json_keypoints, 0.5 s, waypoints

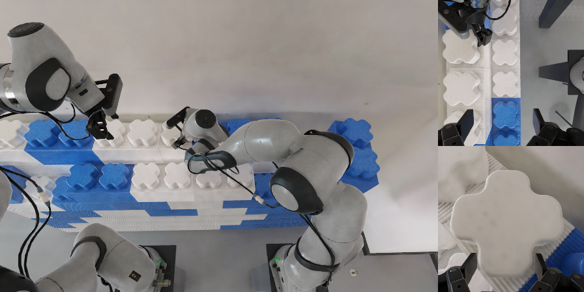R 508 157 1075, 33 33 -88, 71 -70 1, 78. L 370 342 1370, 0 -14 -99, -100 0 0, 78. Camera -80 21 2019, 50 -3 -86, -2 -100 2
{"right": {"points": [467.7, 117.6, 1181.6, 472.8, 191.0, 1075.0, 542.4, 122.5, 1075.8]}, "left": {"points": [369.5, 359.3, 1488.6, 320.8, 342.5, 1369.6, 419.0, 342.1, 1370.0]}}

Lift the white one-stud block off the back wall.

{"right": {"points": [471.0, 120.2, 1178.4, 475.8, 194.2, 1072.1, 545.8, 125.3, 1072.6]}, "left": {"points": [368.9, 358.3, 1487.7, 320.2, 341.5, 1368.7, 418.4, 341.1, 1369.1]}}
